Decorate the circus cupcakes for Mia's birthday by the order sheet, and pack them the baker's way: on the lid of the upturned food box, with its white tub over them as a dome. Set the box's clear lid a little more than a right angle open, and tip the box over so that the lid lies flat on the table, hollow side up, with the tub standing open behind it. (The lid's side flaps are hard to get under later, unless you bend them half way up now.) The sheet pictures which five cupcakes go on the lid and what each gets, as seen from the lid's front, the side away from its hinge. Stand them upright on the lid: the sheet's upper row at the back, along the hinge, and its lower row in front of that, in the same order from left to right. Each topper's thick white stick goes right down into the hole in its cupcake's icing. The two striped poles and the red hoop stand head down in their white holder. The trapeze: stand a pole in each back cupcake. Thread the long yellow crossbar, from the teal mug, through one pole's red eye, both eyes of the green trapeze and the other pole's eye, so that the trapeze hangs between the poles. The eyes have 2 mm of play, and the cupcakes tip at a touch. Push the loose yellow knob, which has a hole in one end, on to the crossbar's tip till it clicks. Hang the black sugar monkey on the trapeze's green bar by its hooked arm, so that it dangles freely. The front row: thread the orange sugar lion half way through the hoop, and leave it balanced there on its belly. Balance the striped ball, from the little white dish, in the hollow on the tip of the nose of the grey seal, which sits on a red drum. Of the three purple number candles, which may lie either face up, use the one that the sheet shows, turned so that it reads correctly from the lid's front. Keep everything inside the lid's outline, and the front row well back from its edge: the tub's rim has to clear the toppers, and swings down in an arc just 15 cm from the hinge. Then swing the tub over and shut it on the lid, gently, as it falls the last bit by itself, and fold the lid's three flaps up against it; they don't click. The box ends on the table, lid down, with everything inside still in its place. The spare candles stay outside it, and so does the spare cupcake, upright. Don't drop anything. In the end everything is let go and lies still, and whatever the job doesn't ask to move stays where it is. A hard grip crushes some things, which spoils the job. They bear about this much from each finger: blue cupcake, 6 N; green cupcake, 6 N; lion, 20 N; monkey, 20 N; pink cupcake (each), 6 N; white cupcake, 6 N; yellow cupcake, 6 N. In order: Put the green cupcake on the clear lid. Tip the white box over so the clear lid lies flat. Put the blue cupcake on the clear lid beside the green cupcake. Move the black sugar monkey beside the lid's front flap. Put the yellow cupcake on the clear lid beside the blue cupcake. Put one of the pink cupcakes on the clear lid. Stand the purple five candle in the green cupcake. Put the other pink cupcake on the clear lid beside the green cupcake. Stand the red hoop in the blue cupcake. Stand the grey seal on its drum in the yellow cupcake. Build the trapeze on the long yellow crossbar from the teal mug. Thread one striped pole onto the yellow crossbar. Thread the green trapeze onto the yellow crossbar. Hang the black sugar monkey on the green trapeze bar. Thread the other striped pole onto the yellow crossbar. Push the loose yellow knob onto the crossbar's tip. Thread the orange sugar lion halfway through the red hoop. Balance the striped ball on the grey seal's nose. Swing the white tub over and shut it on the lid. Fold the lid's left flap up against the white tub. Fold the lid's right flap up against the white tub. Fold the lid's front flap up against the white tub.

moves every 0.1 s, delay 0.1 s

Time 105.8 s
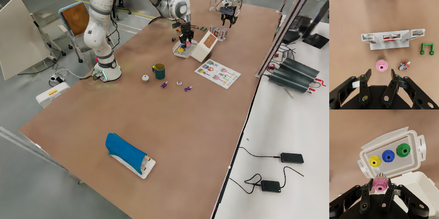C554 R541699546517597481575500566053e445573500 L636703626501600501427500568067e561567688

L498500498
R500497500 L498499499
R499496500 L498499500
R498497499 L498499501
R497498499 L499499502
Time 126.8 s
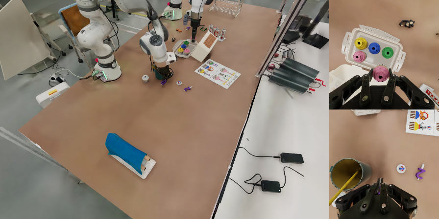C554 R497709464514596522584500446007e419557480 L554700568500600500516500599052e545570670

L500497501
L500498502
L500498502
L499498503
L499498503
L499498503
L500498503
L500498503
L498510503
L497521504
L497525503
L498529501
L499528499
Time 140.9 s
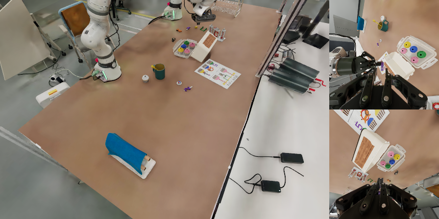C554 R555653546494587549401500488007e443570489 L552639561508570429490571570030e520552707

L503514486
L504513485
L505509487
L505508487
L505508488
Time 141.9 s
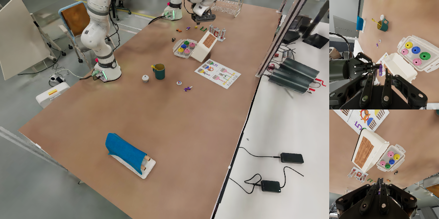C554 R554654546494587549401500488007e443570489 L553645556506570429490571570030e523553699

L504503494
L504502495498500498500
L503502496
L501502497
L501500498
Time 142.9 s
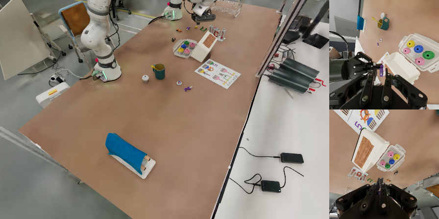C554 R554653546494587549401500488007e443570489 L554646554508569428491573568030e524554696

hold
hold
L499500501500500500470
L499500501500500500470
L499500501500500500474
L499500501500500500484
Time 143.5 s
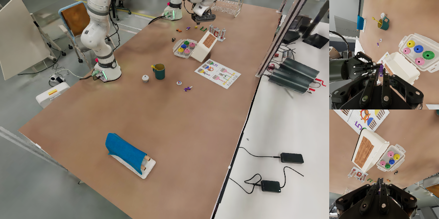C554 R554653546494587549401500488007e443570489 L554646554508569428491573568013e524554696

L499500501500500500490
L499500501500500500490
L499500501500500500490
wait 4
R500500500500500500518
R500500500500500500518
R500500500500500500518
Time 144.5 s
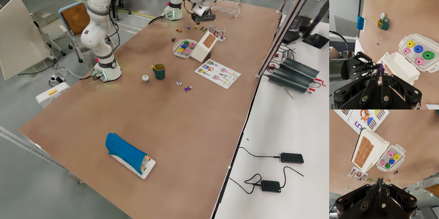C554 R554653546494587549401500487012e443570489 L554646554508569428491573568010e524554696

R500500500500501500509
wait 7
R500490494
R501480489
R502471484
R501465482
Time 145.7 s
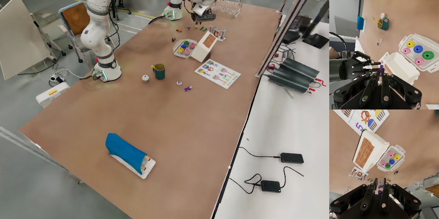C554 R554651544495587549401501488025e442569489 L553646554508569428491573568010e524554696

R502462481500499500500
R502461481
R498476489495496494500
R493491497491494488500
R485508506487491483500
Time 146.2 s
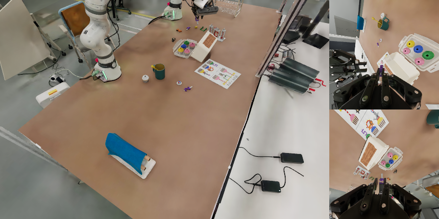C554 R554639538497588548401504487025e437566488 L553646554508569428491573568010e524554696

R478519512484490480500
R471527516482490480500
R466530517481490480500
R472522510486492485500
R472522510487492486500
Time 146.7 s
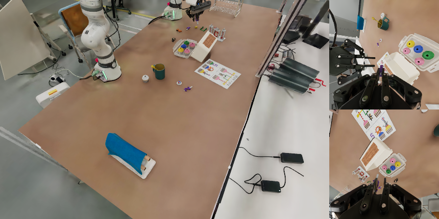C554 R547647544512594531405520475025e426560493 L554646554508569428491573568010e524554696

R474522509487493486500
R478521510488493486500
R475524516487493487500 L500500501502498502490
R483515512491496491500 L499501502503497504490
R482516515491496490500 L498503505507494507490
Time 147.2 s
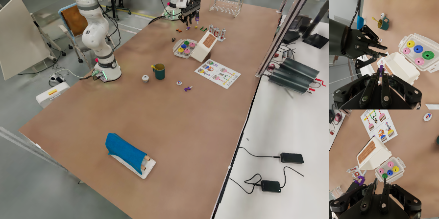C554 R537656548523596518412528462025e416556496 L553646554508569428491572568010e524554697

R483516515491496490500 L498505508509492509490
R480521519489495489500 L497510511512490511490
R475525524488495489500 L498513515513489512490
R474526527488495488500 L498515516513488512490
R474526528488494489500 L496517515513488511490
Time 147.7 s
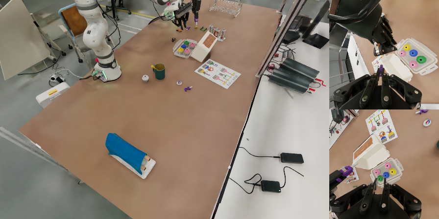C554 R529666553532594505418531451025e413555498 L552648555507577436478564574010e525553698

R475526528488494489500 L495518514513487511490
R476526529489494490500 L495519512513487510490
R486518524494496492500 L497513508510490507490
R487521526493496493500 L497515507510490507490
R487523526491496493500 L496519508511489507490
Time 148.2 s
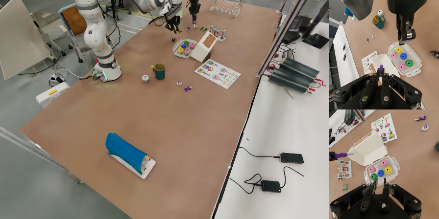C554 R518676559543590492426531440025e413556501 L550655561505585448462550578010e525553699

R484528529489495493500 L496524509512488508490
R481532532487495493500 L495528509513487508490
R481534533486495493500 L495531509514486508490
R484531532486496493500 L495532508514486508490
R487531534485496493500 L495534507514485508490
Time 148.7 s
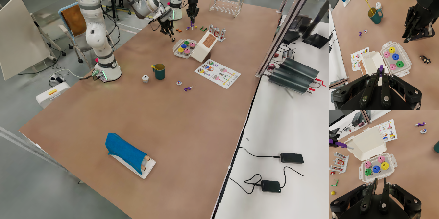C554 R508687564551583481433525430025e418558505 L547663567503592460447535577010e526554698

R488532536484495492500 L495536508515484507490
R492529534487496493500 L496532506513486506490
R491533535485496493500 L495535506515484506490
R492533533484496494500 L494536506515484506490
R495528530486497495500 L495531504513486504490
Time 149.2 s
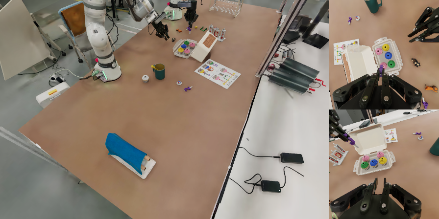C554 R500697570560573467439514422025e425564515 L545675572501597476432518571010e529555692

R496528529487497496500 L495529502513487503490
R499525525487497496500 L496527502513487502490
R501523523487498496500 L498525501513487502490
R502520521489498496500 L500521500511489501490
R504515519493499497500 L502519499510490501490
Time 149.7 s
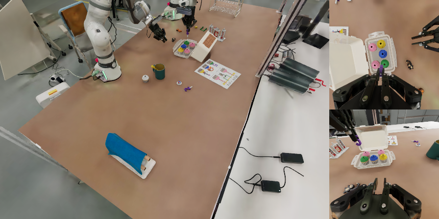C554 R495704575564563457442502418025e432573525 L542684576498599490422505562010e532558686

R507511516496499498500 L503517498509491500490
R509507514 L503515498509491499490
R509504512 L503514498509491499490
R508504512 L503514498509492499490
R507504512 L504514499508492499490
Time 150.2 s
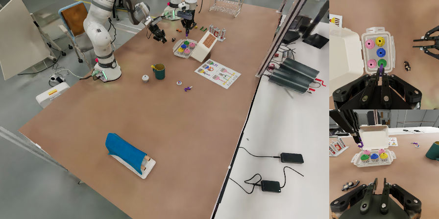C554 R495707576565560454442500418025e434577529 L541688577496600498416498555010e534560681

R505504510e499506510 L505512498507494498490
R503504507e498504508 L506509497505495498490
R502503504 L506507497504497498490
L506505497504498498490
L506504498503498498490
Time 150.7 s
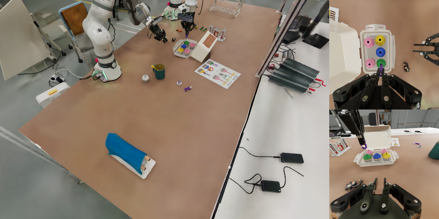C554 R497708580567559454443500418025e434579532 L541691577495600502414495551010e535562679

R499499498 L505504498503498498490
R499499498 L504504497502498498490
R498499498 L502503498
R498499498 L501502498
R498499498
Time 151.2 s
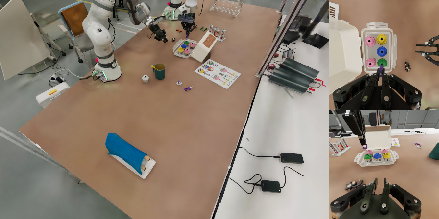C554 R497708580567559454443500418025e434579532 L542692576497600504413496549010e535563677

R498499498
R498499498
R498499498
R498499499
R498498499
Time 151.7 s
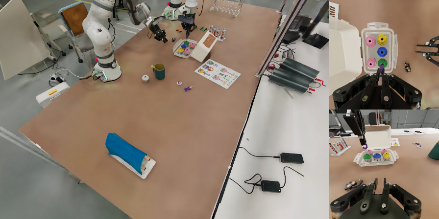C554 R497708579566559454443499418025e434579532 L542692576497600504413496549010e535563676

R499498499
hold
hold
hold
hold
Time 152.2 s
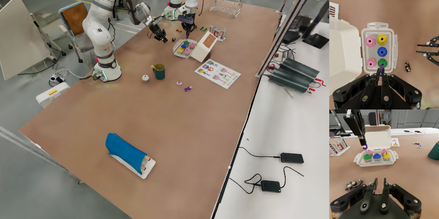C554 R497707579566559454443500418025e434578532 L542692576497600504413496549010e535563676

hold
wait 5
L500500502
L500501502
L500501502
hold
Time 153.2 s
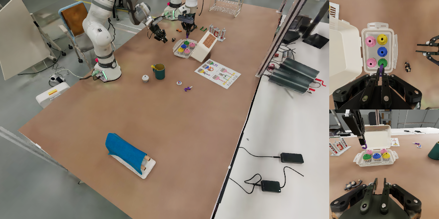C554 R497708579566560454443499418025e434578531 L542692576498600504413496549010e535563677

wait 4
L500502499
L499504499
L499506498
L498508497
L498507497
L499506496
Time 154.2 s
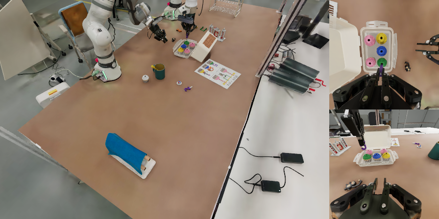C554 R497708579566560454443499418025e434578531 L542692577498600505413495549010e535563677

L499507495
L499508494
L499509494
L499510494
L499511494
L499512493
L499511493
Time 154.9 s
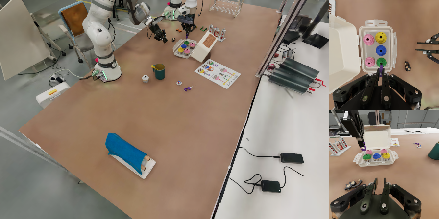C554 R497708579566560454443499418025e434578531 L542693578498600505413495549010e535563677

L499509493
L500508492
L500507492
L500507492
L500507493
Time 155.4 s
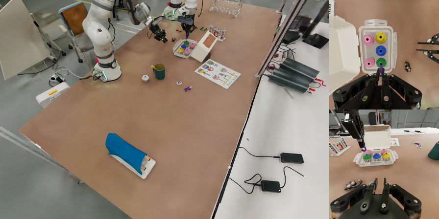C554 R497708579566560454443499418025e434578531 L542694578498600505413496549010e536563676

L500506494
L499506495
L499506496
L499505497
hold
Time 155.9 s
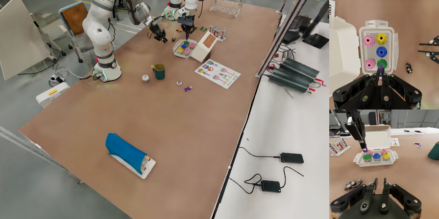C554 R497708579566560454443499418025e434578531 L541696577497600504413496549010e536564675

L500495499
L501492500
L500492501
L500494503
L500495505
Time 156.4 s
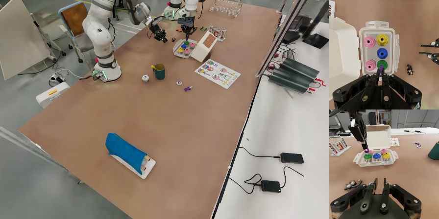C554 R497708579566560454443499418025e434578531 L542697575497600503413496549010e537565674

L499496505
L499496505
L499498505
L499499504
L499501503
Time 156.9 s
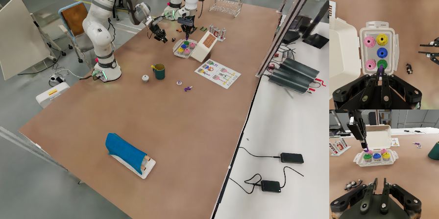C554 R497708579566560454443500418025e434578531 L542696576498600504413496549010e536565674

L499501503
L499501502
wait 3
L500503500
L500506500500500501490
L500507500
L501510500499500502490
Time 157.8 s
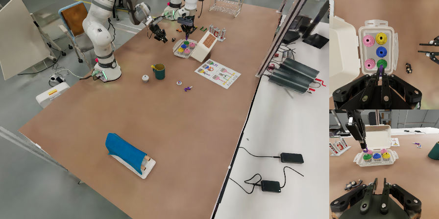C554 R497707579566560454443500418025e434578531 L541696577498600505413496549010e536564675

L501512499
L501512498499500503490
L502510497499500503490
L502510497
L502510496
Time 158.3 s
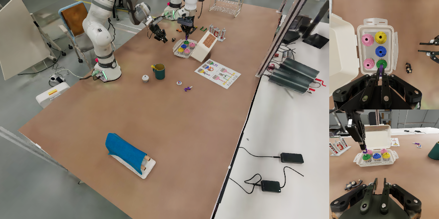C554 R497707579566560454443500418025e434578531 L541697578497600505413495549010e536564675

L501510496
L501510496
L501510496
L501509497
L500507497
L500503498
L500499497
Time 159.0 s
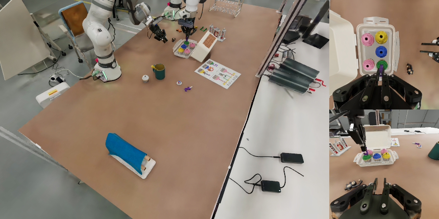C554 R497707579566560454443500418025e434578531 L542700577495600505413494548010e537565673

L500497497
L500497497
L500497497
L500497498
L500498498
L500498499
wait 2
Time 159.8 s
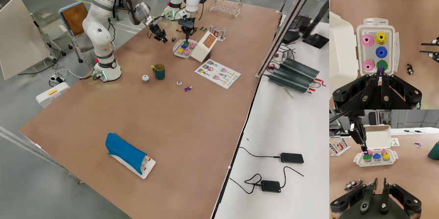C554 R497708579566560454443500418025e434578531 L542700577495600504413494549010e538566673

hold
L499499501500500500514
L499499501500500500509
L500499501500500500508
hold
hold
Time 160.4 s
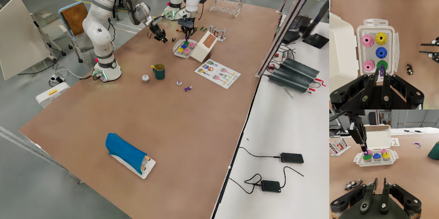C554 R497708579566560454443500418025e434578531 L541699576495600504413494549019e538565673

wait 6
L500489501
L501478500
L501467500
L502460500
L515464507500501499500
L527472514500503499500
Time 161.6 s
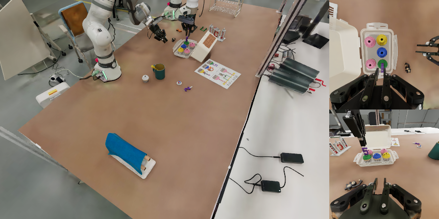C554 R497708579566560454443500418025e434578531 L542692576495600503413494549019e537563677

L538480521500503499500
L543488526500503499500
L544493529500503499500
L543494530500503499500
L530496523
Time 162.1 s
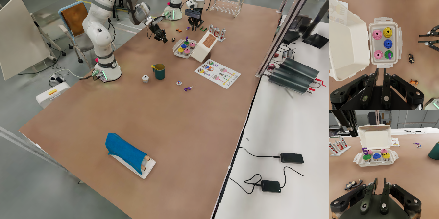C554 R497708579566560454443500418025e434578531 L556685581496600503415495552019e537560683

L530496522
L531497522499502499500
L537497525
L529497520
L532498520499501498506
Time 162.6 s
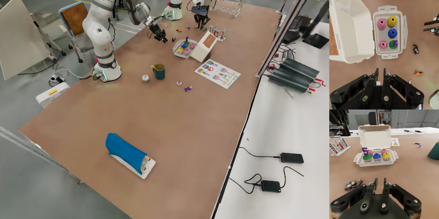C554 R497708579566560454443500418025e434578531 L569684589496600503416495555019e538559687

L533499520499502498506
L538500523498502498500
L531500518498502498500
L533500519498502498500
L534501519498502498500
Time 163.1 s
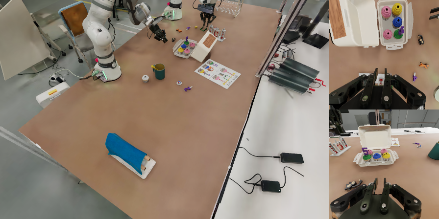C554 R497708579566560454443500418025e434578531 L581684596497600503417495556025e540558690

L539502521498502498500
L531502516498501498500
L533503517498502498500
L534504517498502498500
L537505518498503498500
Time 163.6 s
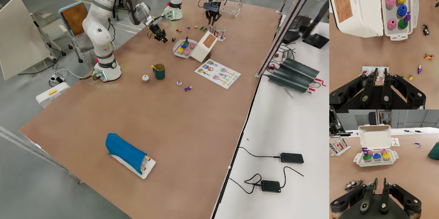C554 R497708579566560454443500418025e434578531 L594684603497600503419496558025e542558692

L532505515498502498500
L529507513498502498500
L524509510498502498500
L521511508498502498500
L519511507
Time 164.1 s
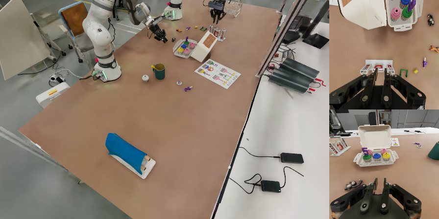C554 R497708579566560454443500418025e434578531 L604685609498600501420498560025e544558693

L518511505
L516510504499502498500
L514509503
L514508502
L514508502
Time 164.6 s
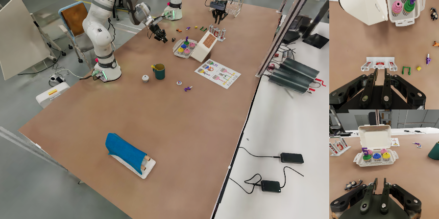C554 R497708579566560454443500418025e434578531 L608687611498600501421498561025e546558693

L515507502
L513507501
L511506500
L509505498
L508505497
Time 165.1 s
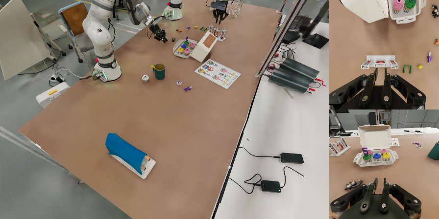C554 R497708579566560454443500418025e434578531 L610687613498600501421498562025e547559693

L507505497
L506505498
L505503499
L503501499
L502500498
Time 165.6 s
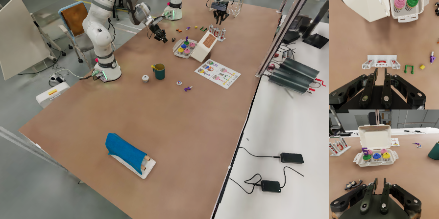C554 R497708579566560454443500418025e434578531 L612689612499600500421500562025e548559692

L500499498
hold
hold
hold
hold
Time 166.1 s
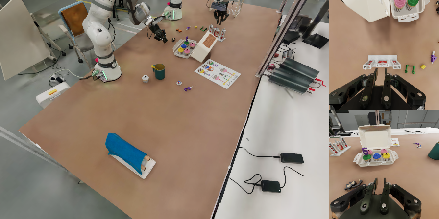C554 R497708579566560454443500418025e434578531 L612689612500600500422500562025e548560692

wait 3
L499509501
L499516500
L500519500
L500521500
L500519500
L500516500
L499511500
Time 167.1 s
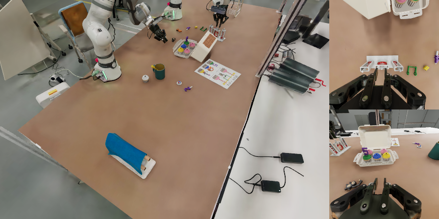C554 R497708579566560454443500418025e434578531 L613695612500600501422499563025e550561690

L499509500
L499509500
L499510501
L499511501
L499509501
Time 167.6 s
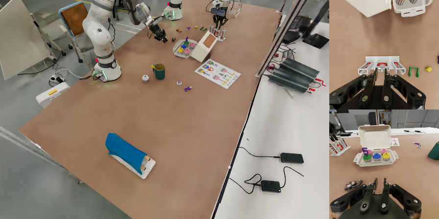C554 R497708579566560454443500418025e434578531 L613698612500600501422499563025e552562688

L498506501
L498503501
L498501501
hold
hold
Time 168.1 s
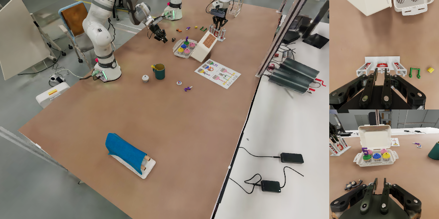C554 R497708579566560454443500418025e434578531 L613700612500600501422499563025e553563688

L498500502
L498500502
L499499502
L499498501
L500498501
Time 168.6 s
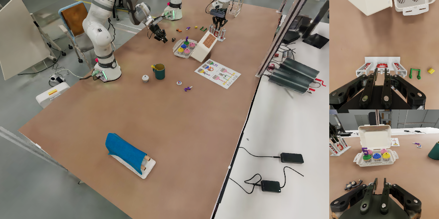C554 R497708579566559454443500418025e434578531 L612700612500600500421500562025e553563688

L500498501
L500498501
L500498501
R501496498498503507500 L500498501
R502493497495507514500
R503489494493511521500 L500499501500500500476
R504486494492512524500 L500500500500500500476
R504486495492512526500 L500501500500500500480
R503488495492512527500 L500501500500500500490
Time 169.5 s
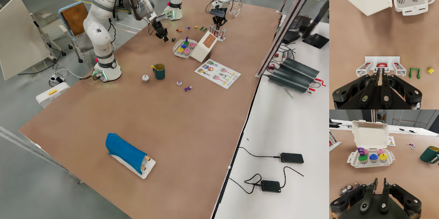C554 R499703577551566444436485424025e436579529 L612700612500600500421500562009e552563688

R502490495494512528500 L500501500500500500493
R502490495496512529500 L500501500500500500493
R502490495499511530500 L500492500500500500493
R503489496502511530500 L500484500
R504487496504511530500 L500476500
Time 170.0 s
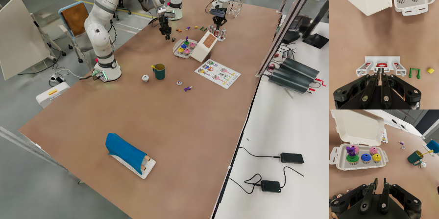C554 R501698572520572434434460436025e442583527 L613699612501600500421500562008e552562688

R505486496505511529500 L498471501
R505485496507510529500 L497468501
R505485497508510528500 L496467501
R506485497512509527500 L496468500
R506484498515509526500 L495468500
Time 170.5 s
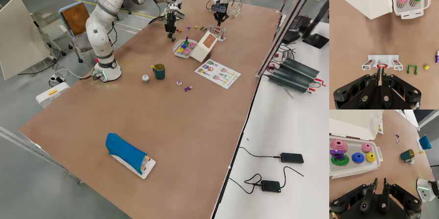C554 R505691567487577437441443442025e450588523 L614690612503600500421502562008e548560692

R507483497517510526500 L495469499500500503493
R508482497517510525500 L495469498500500504493
R509481497519510523500 L494469497499500505493
R510482498520509522500 L494469496498500505493
R510481498522509520500 L489470491492497509493
